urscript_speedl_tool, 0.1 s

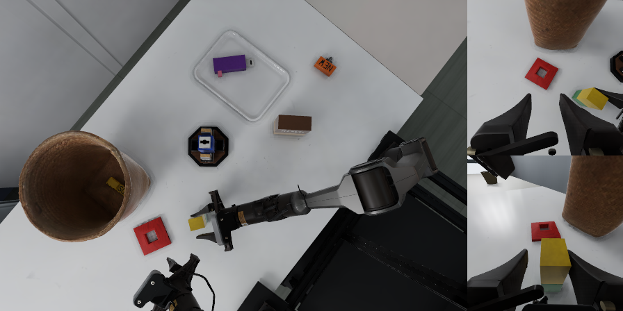R -97 858 -134, -89 37 -25, -27 0 96, 56. L -168 765 -224, -46 82 34, 60 1 80, 42. Camera 938, 0 100 7, 100 0 0

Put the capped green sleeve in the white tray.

speedl(in_tool([0.004, -0.003, -0.001, 0.00, 0.00, 0.00]), a=5) # right
rq_move(111) # right
speedl(in_tool([0.000, 0.000, 0.000, 0.00, 0.00, 0.00]), a=5) # left
rq_move(147) # left
